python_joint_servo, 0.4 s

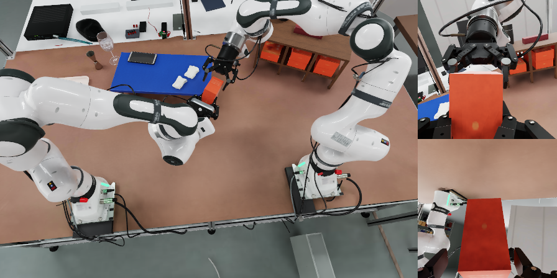R joints -30 38 71 -110 28 105 54, 318 -76 321, -74 52 -42, -48 -85 -20, 88. L joints -56 4 -25 -133 108 123 -124, 268 -56 316, 86 -44 -25, -49 -85 -22, 50. Camera -320 -10 1136, 43 -3 -90, -10 -99 -2
right.servo_j([-0.524, 0.672, 1.247, -1.924, 0.484, 1.828, 0.943])
right.gripper.move(0.088)
left.servo_j([-0.984, 0.068, -0.443, -2.329, 1.877, 2.154, -2.170])
left.gripper.move(0.050)

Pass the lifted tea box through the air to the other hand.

right.servo_j([-0.559, 0.635, 1.274, -1.979, 0.504, 1.874, 0.915])
right.gripper.move(0.089)
left.servo_j([-0.984, 0.061, -0.443, -2.336, 1.879, 2.155, -2.173])
left.gripper.move(0.011)
